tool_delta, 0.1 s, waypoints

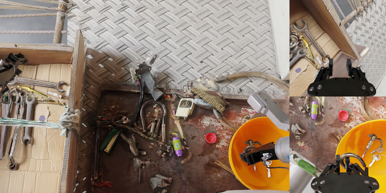R 259 852 119, -33 94 5, 87 28 41, 11. L -319 783 334, 16 80 57, 57 -55 61, 29. Camera 988, 0 95 31, 100 0 0

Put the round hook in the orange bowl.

R478538489498503512489 L503504487497501506501
